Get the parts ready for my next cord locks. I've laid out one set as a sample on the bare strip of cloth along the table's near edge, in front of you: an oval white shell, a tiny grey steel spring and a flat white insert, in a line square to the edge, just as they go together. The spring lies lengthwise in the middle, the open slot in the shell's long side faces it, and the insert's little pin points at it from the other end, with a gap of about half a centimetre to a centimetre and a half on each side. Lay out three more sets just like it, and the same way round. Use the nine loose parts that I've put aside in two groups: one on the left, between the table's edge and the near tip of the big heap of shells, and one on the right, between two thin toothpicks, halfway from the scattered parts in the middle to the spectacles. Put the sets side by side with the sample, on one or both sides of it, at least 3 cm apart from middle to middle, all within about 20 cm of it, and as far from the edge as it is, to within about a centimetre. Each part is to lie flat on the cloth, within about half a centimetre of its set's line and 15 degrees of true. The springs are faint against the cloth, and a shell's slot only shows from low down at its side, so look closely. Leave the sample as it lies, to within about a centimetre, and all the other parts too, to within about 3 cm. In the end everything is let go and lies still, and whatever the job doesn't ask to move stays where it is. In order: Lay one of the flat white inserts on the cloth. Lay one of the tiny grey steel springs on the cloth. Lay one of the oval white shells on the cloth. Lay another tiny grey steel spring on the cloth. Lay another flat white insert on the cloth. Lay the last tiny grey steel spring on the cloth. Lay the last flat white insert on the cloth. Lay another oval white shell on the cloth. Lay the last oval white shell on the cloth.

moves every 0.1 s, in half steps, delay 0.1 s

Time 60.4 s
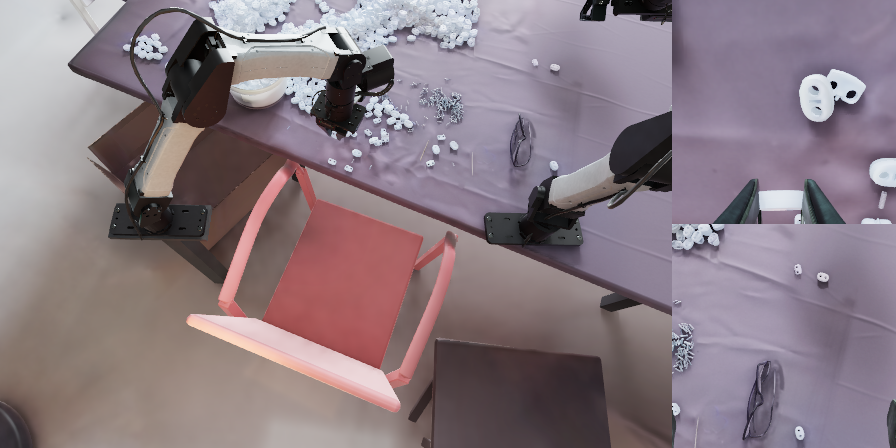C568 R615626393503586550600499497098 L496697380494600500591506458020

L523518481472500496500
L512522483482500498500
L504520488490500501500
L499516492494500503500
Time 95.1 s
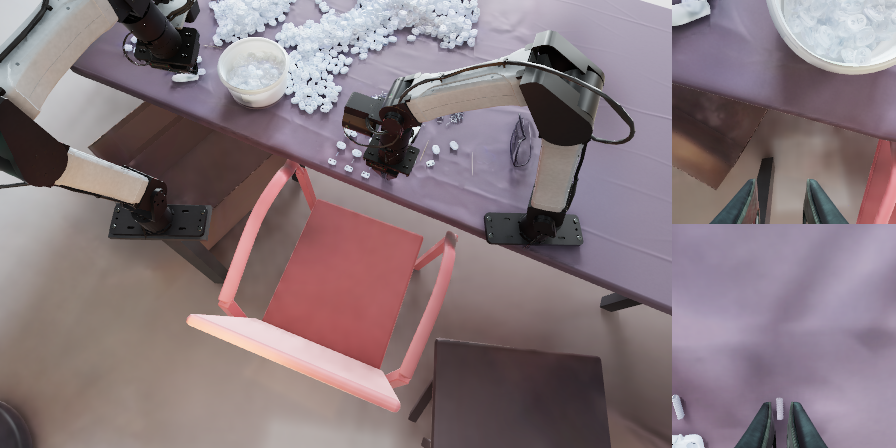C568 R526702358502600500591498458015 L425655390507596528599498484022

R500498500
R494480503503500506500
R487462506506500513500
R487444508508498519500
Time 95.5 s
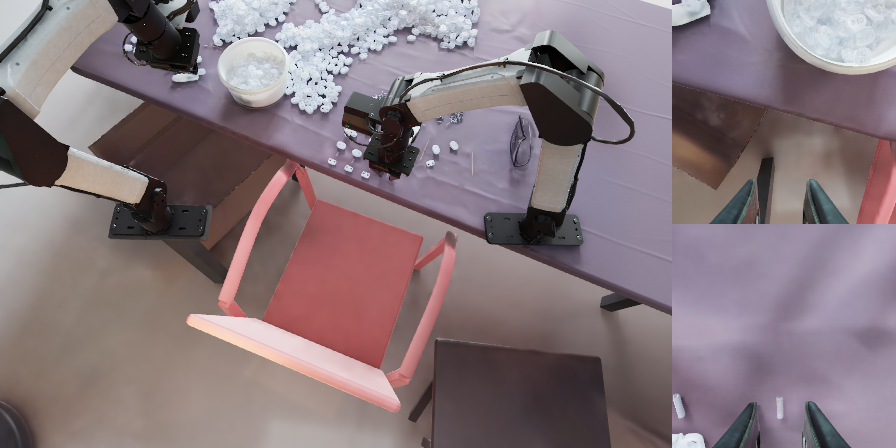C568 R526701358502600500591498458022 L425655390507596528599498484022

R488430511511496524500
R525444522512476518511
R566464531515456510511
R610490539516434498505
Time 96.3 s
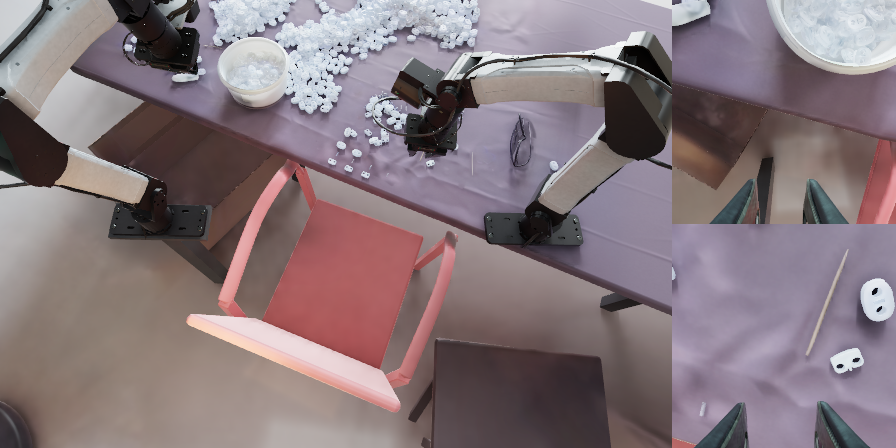C568 R544692366492599508600508495032 L425655390507596528599498484022

R539542493496424487500
R519530492497450494500
R515526492495470493500
R515522490495484495500
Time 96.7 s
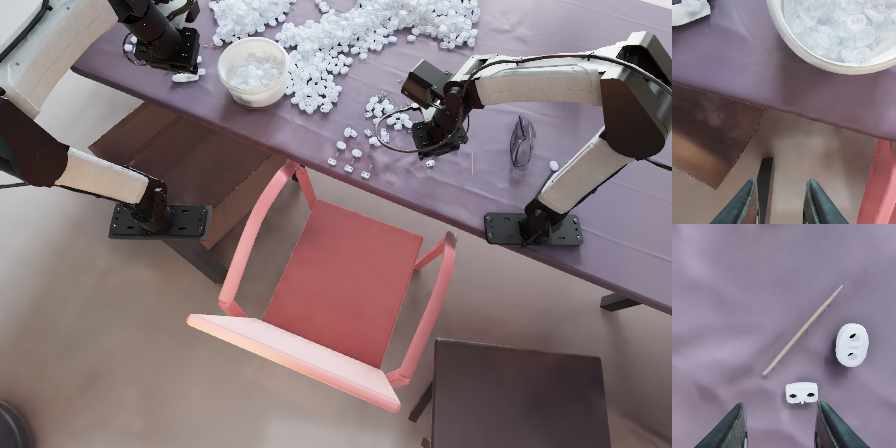C568 R548695367495600507596503528032 L425655390507596528599498484022

R513520492494492497500
R513518492494494497500
R513518492494496497500
R511514491494498497500
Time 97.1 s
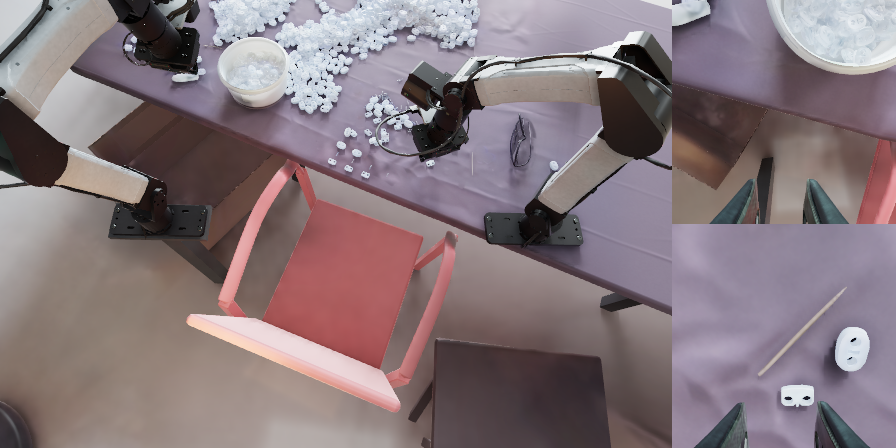C568 R549697367496600507595502532032 L425655390507596528599498484022

R505508495
R501504496
hold
hold
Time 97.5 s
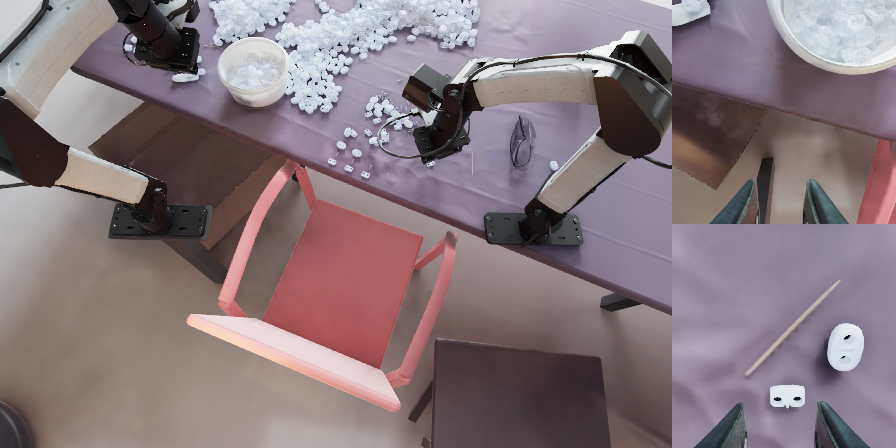C568 R550698367497600505594501533032 L425655390507596528599498484022

hold
hold
hold
R500508498498500498500
R501516494497500496500
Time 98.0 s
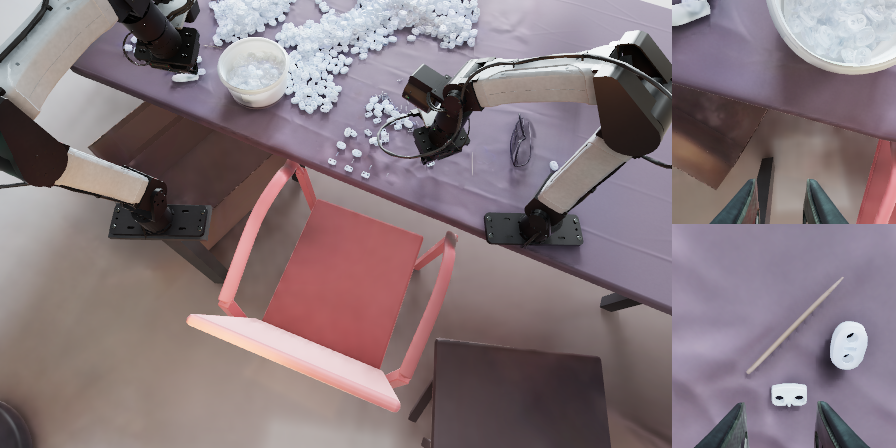C568 R550698366497600505594501533032 L425655390507596528599498484022

R505522493495500493500
R507524491493500491500
R505518493495500493500
R501510494
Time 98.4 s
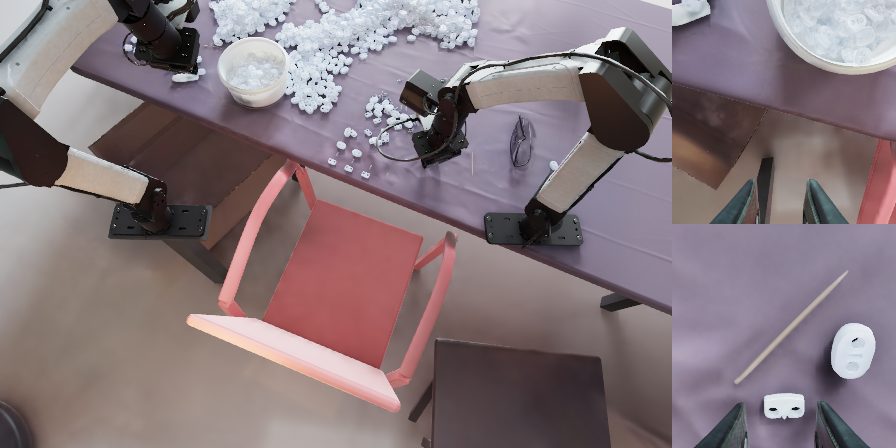C568 R551702365501600501594499533032 L425655390507596528599498484022

R498502498
R498502498
R498502498
R498502498
R498502498
R498502498
R498502498
R498504498
R498502498
R498502498
R498502498
R498502498
R498502498
R498502498500500500477
R498502498498500500477
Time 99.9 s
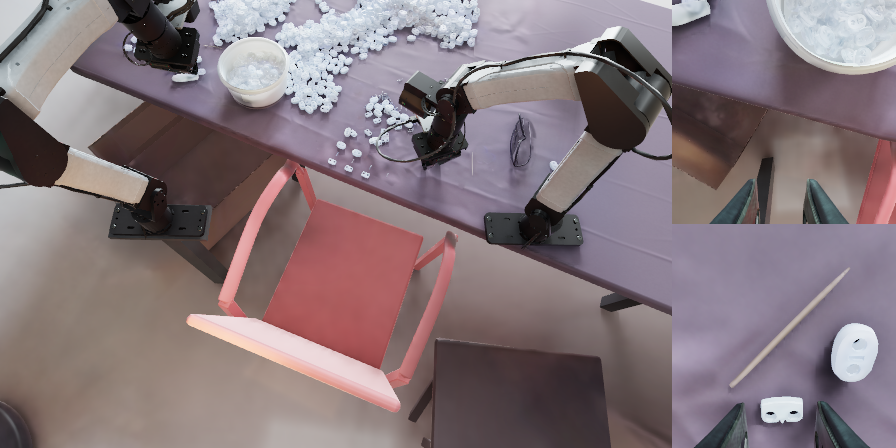C568 R551702365501600501594499533026 L425655390507596528599498484022

R500502498500500498490
R500502498500500498495
R502502498500500498495
R502502498500500498495
R496482503505500505505
R488464511511500512500
R484446514516500518500
R478430517521496525500
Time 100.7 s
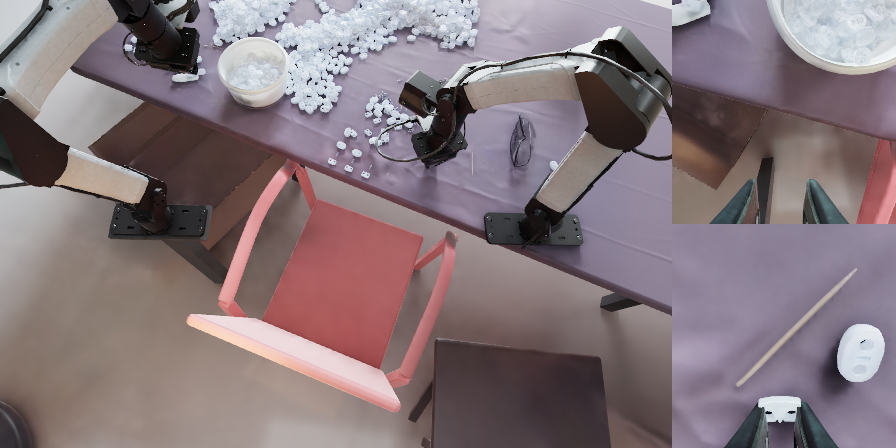C568 R551701365499600501594500533015 L425655390507596528599498484022

R471434506518474519500
R464448495513450508500
R448464485514408500500
R429466487516376500500
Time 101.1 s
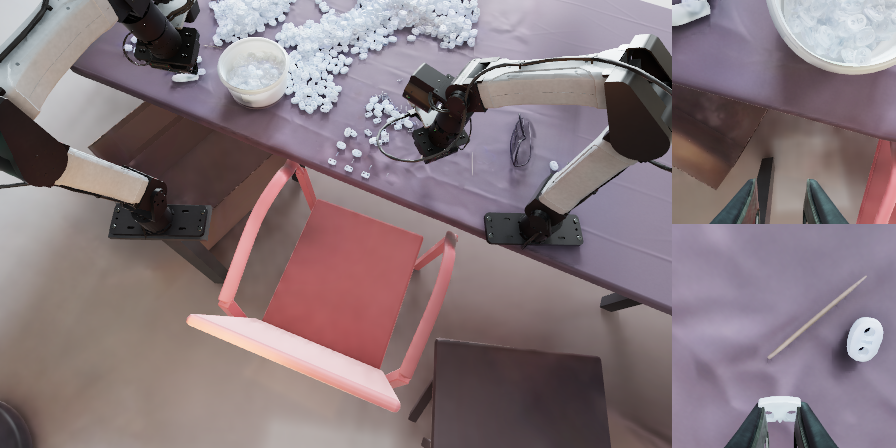C568 R548695364493600506589504545015 L425655390507596528599498484022

R420474481518352498500
R418480477519340496500
R416478477519334496500
R416478477519330496500
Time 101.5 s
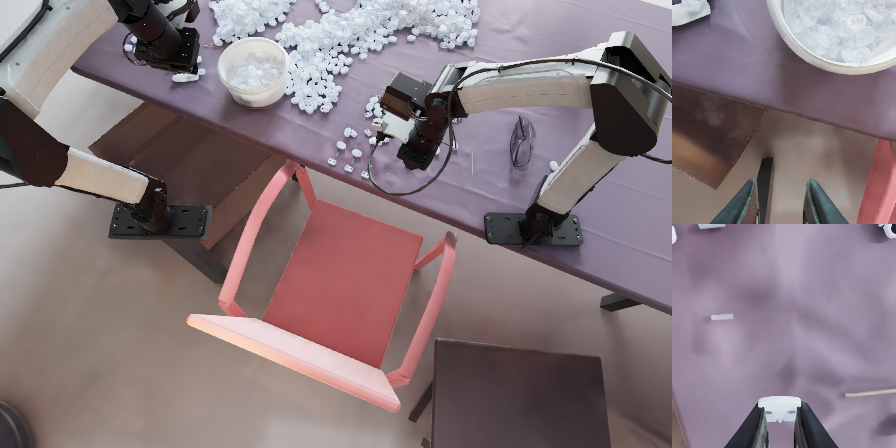C568 R536694360491600505539499592015 L425655390507596528599498484022

R422486479519328496500
R428492480517326496500
R450508485513336494500
R463518489509344491500
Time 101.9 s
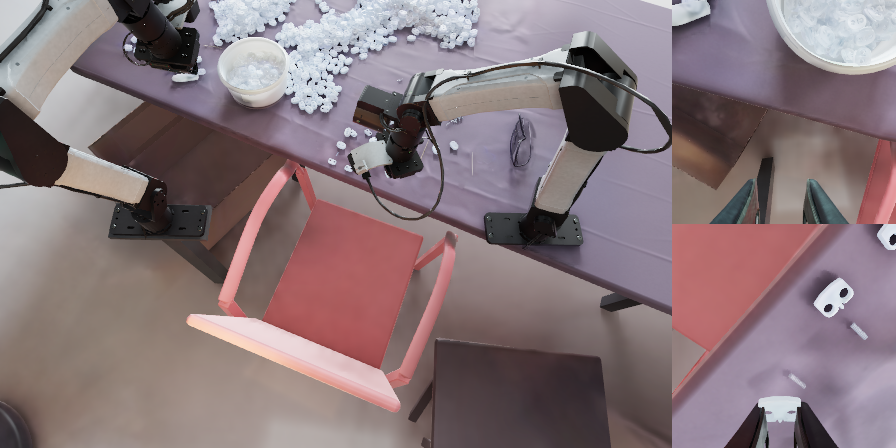C568 R526696356493600502458495591015 L425655390507596528599498484022

R481520493503376490500
R486516498501404492500
R488508500501440496500
R486502502500464500500
